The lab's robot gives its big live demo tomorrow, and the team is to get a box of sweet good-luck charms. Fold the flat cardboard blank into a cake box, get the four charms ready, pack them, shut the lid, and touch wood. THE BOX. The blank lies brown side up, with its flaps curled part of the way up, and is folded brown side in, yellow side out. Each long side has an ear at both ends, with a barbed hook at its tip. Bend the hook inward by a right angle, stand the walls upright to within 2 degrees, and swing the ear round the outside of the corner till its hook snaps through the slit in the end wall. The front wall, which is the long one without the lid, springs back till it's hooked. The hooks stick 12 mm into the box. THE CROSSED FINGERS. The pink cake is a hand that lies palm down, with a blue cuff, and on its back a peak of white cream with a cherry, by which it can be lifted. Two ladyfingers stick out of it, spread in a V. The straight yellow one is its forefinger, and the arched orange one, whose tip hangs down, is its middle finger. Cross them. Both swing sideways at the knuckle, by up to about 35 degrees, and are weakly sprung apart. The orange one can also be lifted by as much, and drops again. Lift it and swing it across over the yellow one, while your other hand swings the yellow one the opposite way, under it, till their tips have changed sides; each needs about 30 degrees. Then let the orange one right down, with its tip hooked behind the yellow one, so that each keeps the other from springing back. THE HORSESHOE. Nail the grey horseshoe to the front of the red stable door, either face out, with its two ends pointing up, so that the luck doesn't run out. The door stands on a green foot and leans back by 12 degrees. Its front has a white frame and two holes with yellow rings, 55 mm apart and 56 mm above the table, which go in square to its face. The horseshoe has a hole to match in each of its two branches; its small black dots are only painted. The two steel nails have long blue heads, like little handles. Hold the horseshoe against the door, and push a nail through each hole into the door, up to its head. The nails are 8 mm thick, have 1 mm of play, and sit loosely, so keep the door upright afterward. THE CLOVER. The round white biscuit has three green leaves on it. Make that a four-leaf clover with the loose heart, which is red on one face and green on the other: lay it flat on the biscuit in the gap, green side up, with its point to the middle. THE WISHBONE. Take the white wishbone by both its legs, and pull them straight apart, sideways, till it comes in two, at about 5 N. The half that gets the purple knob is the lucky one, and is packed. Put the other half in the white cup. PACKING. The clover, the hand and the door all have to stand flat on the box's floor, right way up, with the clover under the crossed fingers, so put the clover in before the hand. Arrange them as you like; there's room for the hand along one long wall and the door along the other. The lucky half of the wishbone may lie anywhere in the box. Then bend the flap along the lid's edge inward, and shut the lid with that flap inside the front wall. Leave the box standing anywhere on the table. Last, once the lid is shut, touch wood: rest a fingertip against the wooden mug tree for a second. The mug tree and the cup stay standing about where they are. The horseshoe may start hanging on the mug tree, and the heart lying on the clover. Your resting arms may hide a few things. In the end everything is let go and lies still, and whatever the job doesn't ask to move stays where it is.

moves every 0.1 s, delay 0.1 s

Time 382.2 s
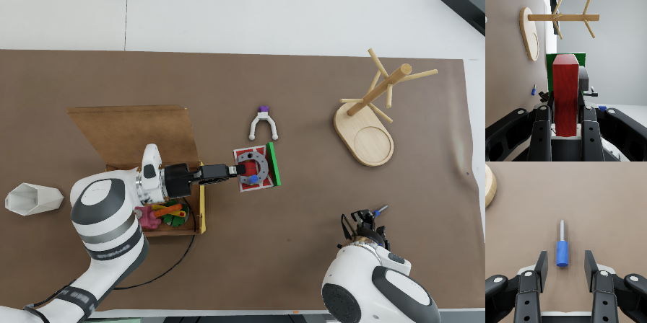C581 R598676233562571534549500413040e597553128 L505640265598507516506400502028e406562166

R498499505
R498499505
R499500505
R499501504
R500502502
R499503501
